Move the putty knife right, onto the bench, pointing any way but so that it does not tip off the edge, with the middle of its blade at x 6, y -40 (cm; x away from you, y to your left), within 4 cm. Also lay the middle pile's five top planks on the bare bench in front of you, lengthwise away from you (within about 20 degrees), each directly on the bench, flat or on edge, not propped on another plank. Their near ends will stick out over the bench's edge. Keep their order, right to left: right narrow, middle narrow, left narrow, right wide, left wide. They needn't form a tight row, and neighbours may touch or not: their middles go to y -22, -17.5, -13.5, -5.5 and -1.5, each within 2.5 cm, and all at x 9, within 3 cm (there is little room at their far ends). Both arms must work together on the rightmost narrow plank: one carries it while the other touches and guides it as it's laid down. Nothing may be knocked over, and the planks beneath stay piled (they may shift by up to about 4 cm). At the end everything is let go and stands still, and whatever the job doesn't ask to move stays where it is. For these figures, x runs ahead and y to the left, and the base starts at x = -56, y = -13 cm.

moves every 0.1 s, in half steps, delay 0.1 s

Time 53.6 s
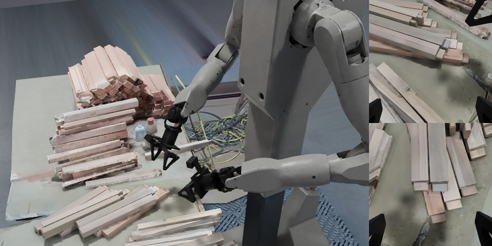C534 R476787593465585461446516583089e554720704 L503775551431558544554500584090e647723522 E500553

R449490465
R448498473
R464516477
R478530477500498496500e459498479
R481520475e455494486
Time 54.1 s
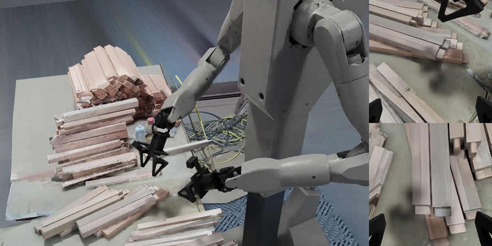C534 R466789586468586459445518582089e543721697 L503775551431558544554500584090e647723522 E500553

R473508482
R465498498
R480506499
R491510495e479494501
R493516496e478492500
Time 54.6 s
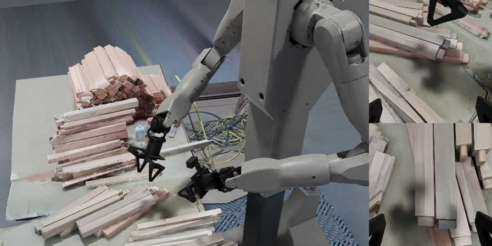C534 R463791582469585458445520581089e537721694 L503775551431558544554500584090e647723522 E500553

R495514497
R479506498
R486506497
R495504497
hold
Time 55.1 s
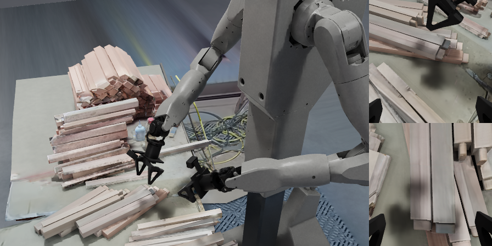C534 R461795582470586459445520581089e535720693 L503775551431558544554500584090e647723522 E500553

Re492496503
Re492496503
hold
R494498504
R496500503
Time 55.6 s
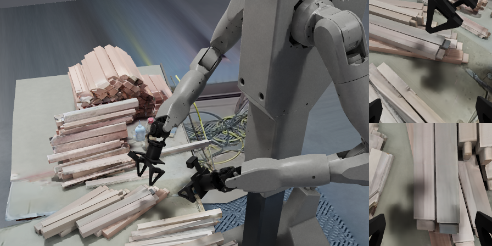C534 R462795581470586458444520581089e534720693 L503775551431558544554500584090e647723522 E500553

hold
hold
hold
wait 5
R489522495
R480544487
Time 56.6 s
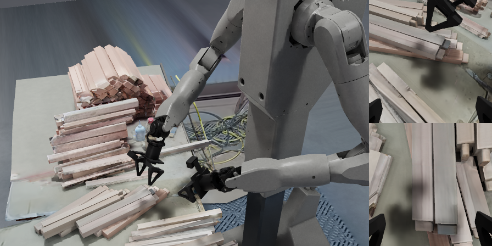C534 R461796582470586458445520581089e534720692 L503775551431558544554500584090e647723522 E500553

R472560481
R474560468
R484536474
R487522482
R489522483
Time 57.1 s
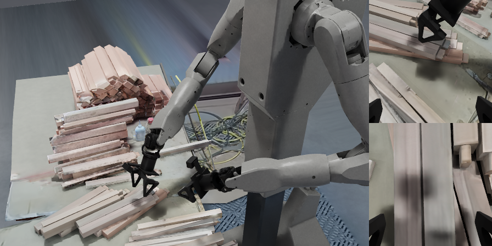C534 R456808579470586459445520581089e530722684 L503775551431558544554500584090e647723522 E500553

R484528487
R489526486
R499512472
R503502463
R507496461
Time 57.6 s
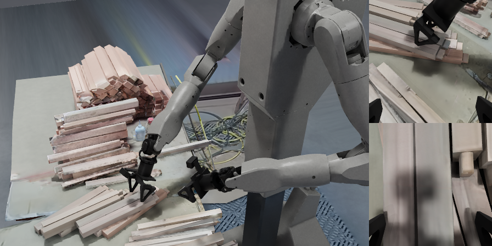C534 R453814577470586459445519582089e529723679 L503775551431558544554500584090e647723522 E500553

R509496460
R502506474505500503500
R495514488512500508500
R490516493515500510500
R490514493515498510500
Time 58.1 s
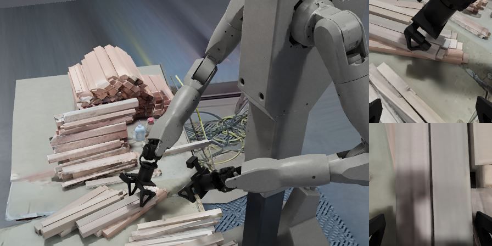C534 R453815572466587464445513583089e528724673 L503775551431558544554500584090e647723522 E500553

R491514491515498510500
R489514490515500510500
R496508491508500506467
R501500489502498501467
R503498495500498500479
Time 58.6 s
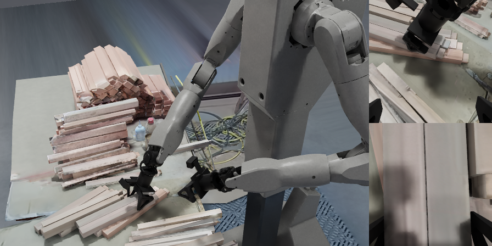C534 R451819572460588474445500583075e528724667 L503775551431558544554500584090e647723522 E500553

R500498496500500500485e509504496
R500498496499500502485e509504496
R502498496497500501485
R502498496
R500498496
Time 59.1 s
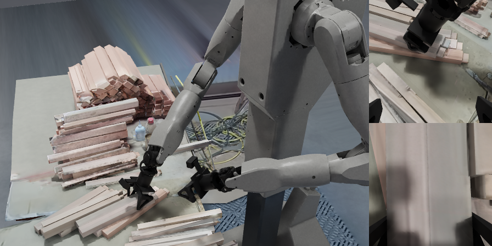C534 R450819572460588474444499583072e528725667 L503775551431558544554500584090e647723522 E500553

R504476497
R506454501
R506434501496500503490
R496428507496500507490
R491434509496502507490
R496446507
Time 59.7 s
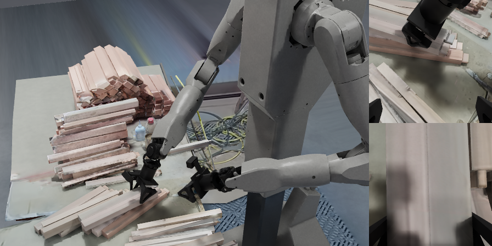C534 R454808571459587472444500583072e530725673 L503775551431558544554500584090e647723522 E500553

R498470504
R497486501
R493494501
R494494499
R492492498
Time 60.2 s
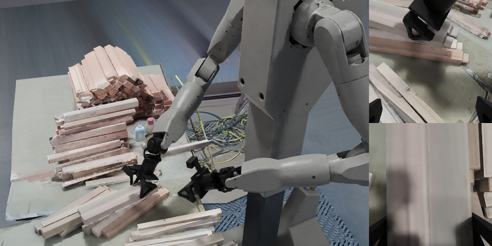C534 R454803573459587472444500583072e531724676 L503775551431558544554500584090e647723522 E500553

R492492498
R494494499
R495496497
R496496498
R496496498
R496496498
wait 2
R522498518
R547498535500504500490
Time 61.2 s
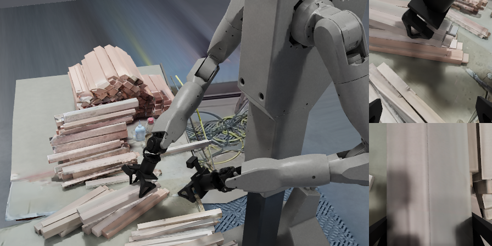C534 R454802572458586472444500583072e532724677 L503775551431558544554500584090e647723522 E500553

R566504552
R574518561504506497490
R581520562505506496490
R556512544
R555506537499502497490
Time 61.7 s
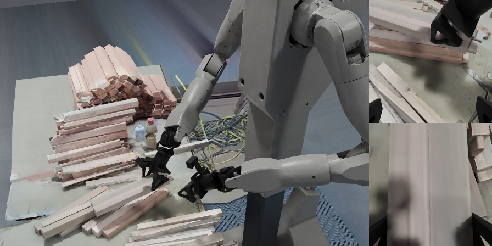C534 R467802583457586474448499585072e541724688 L503775551431558544554500584090e647723522 E500553

R551498542499504502490
R563502553500506500490
R557512547e552496534
R559514546504504497490e558496532
R567512548504504497490
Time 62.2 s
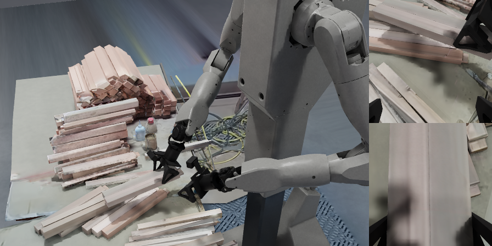C534 R477801592455586475451499587072e550722698 L503775551431558544554500584090e647723522 E500553

R577504542499504497490
R558504536
R551508549504504497490e554490530
R554506552503506499490e565488531
R570504552503506499490
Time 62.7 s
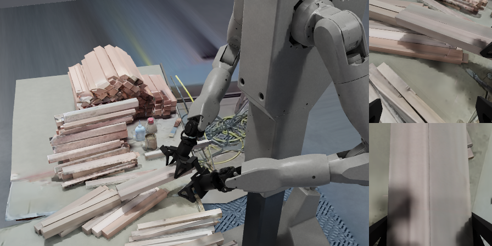C534 R488800602453585477455499589072e561720706 L503775551431558544554500584090e647723522 E500553

R573512533
R573514537503502495490
R563510548e561480529
R559504555502506501490e571474532
R557508543
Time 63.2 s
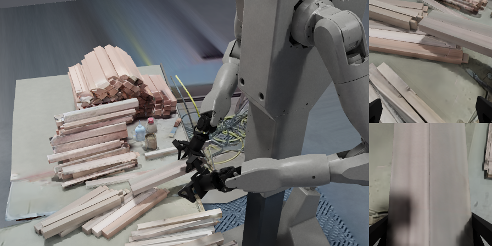C534 R501800611452585479458499591072e573716713 L503775551431558544554500584090e647723522 E500553

R574518536501504494490
R575520538
R569518549501504498490e563470526
R571522554e567470523
R573526555501506498490
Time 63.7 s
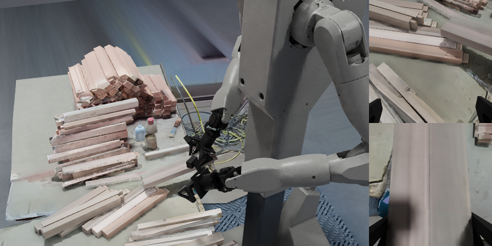C534 R513803621451585480461499592072e584710719 L503775551431558544554500584090e647723522 E500553

R586530547501504494490
R576540544503504495490
R567550544
R541536530
R526542515e516502490
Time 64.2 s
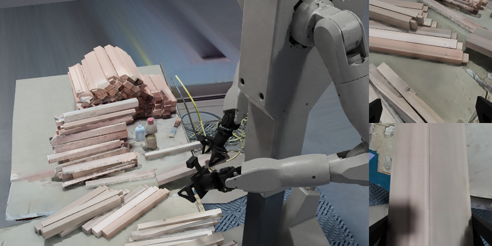C534 R528811631452586483464499593072e593705722 L503775551431558544554500584090e647723522 E500553

R520554506
R516558504
R512550504
R511540501
R513534502
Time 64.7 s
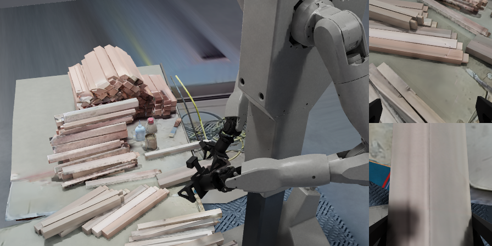C534 R529821632451585482465500594072e594707719 L503775551431558544554500584090e647723522 E500553

R516522504
R520514506
R519512507503500495519
R520512508503500495519
R517508506502500496516
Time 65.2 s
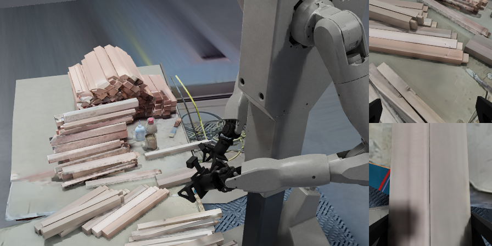C534 R528823632451585482465499594081e594709717 L503775551431558544554500584090e647723522 E500553

R512506504
R506504501
R504502500
hold
R501476503
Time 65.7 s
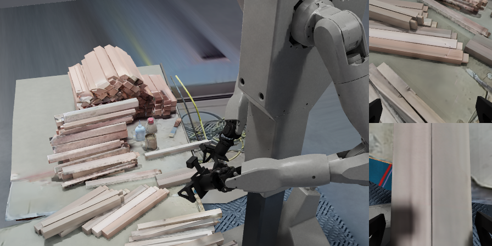C534 R529824632451585482464499593089e594709717 L503775551431558544554500584090e647723522 E500553

R500454500
R498432499
R495426506499500502500
R478414500497498510500
R467408494495498513500
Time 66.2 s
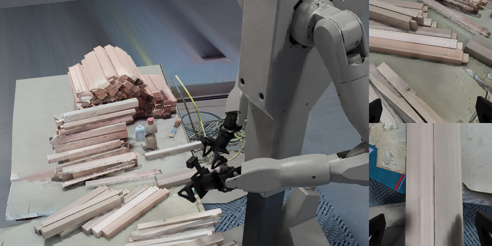C534 R529810631450585481465500594089e595705722 L503775551431558544554500584090e647723522 E500553

R458408490495500513500
R451410491496500516500
R464434491495498513500
R476456494495498509500
R490482502e508496502
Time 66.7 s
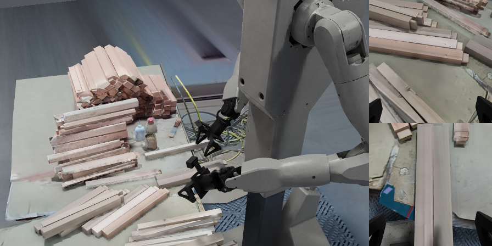C534 R520791627442578477464500593089e594700727 L503775551431558544554500584090e647723522 E500553

R495492504e510498498
hold
R504500497
hold
hold
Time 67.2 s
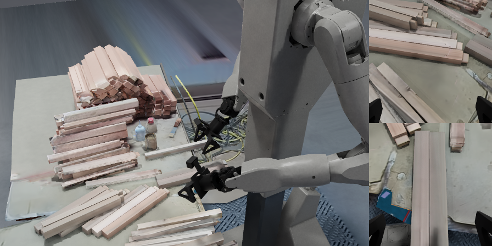C534 R518789628440577477464500593089e594700727 L503775551431558544554500584090e647723522 E500553

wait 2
R478498486
R455498474501496498500
R433496463
R415492459500496504500
R419494461500496504500
R448496475e489528469
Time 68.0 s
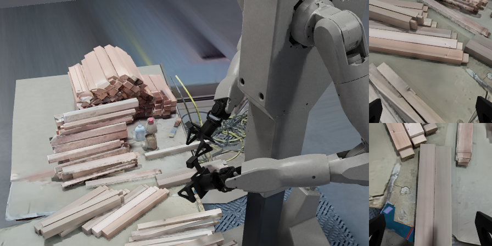C534 R508789622442578476461499592089e589706723 L503775551431558544554500584090e647723522 E500553

R449496476499496502500e491528469
R446500470
R439502462501494498500
R442492473
R442490473
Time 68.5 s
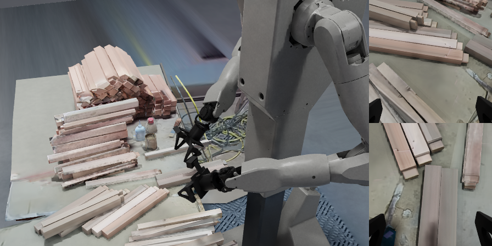C534 R496789614443578474457499590089e583713715 L503775551431558544554500584090e647723522 E500553

R441498470500496500500
R433502463
R442492472
R442490473498498504500
R441496470500494500500
